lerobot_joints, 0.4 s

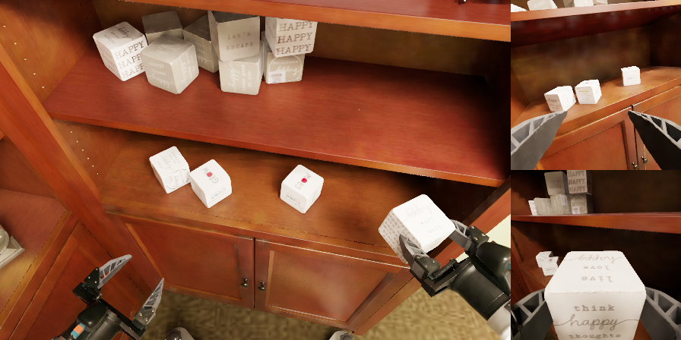R joints -143 -57 137 -141 49 22 28, 342 -257 222, 86 45 -22, 46 -89 -2, 75. L joints 147 -67 -115 -126 -21 -16 -32, 303 238 107, 86 -49 -13, -50 -84 -20, 84. Camera 69 20 752, 60 1 -80, 1 -100 0
{"right_j1.pos": -143.0, "right_j2.pos": -57.2, "right_j3.pos": 137.2, "right_j4.pos": -140.6, "right_j5.pos": 48.6, "right_j6.pos": 22.1, "right_j7.pos": 28.0, "right_grip.pos": 90, "left_j1.pos": 147.5, "left_j2.pos": -67.2, "left_j3.pos": -114.8, "left_j4.pos": -125.7, "left_j5.pos": -21.5, "left_j6.pos": -16.0, "left_j7.pos": -31.8, "left_grip.pos": 100}

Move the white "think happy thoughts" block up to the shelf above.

{"right_j1.pos": -136.4, "right_j2.pos": -48.1, "right_j3.pos": 157.1, "right_j4.pos": -140.7, "right_j5.pos": 65.7, "right_j6.pos": 38.9, "right_j7.pos": 34.3, "right_grip.pos": 71, "left_j1.pos": 147.5, "left_j2.pos": -67.2, "left_j3.pos": -114.8, "left_j4.pos": -125.7, "left_j5.pos": -21.5, "left_j6.pos": -16.0, "left_j7.pos": -31.8, "left_grip.pos": 100}
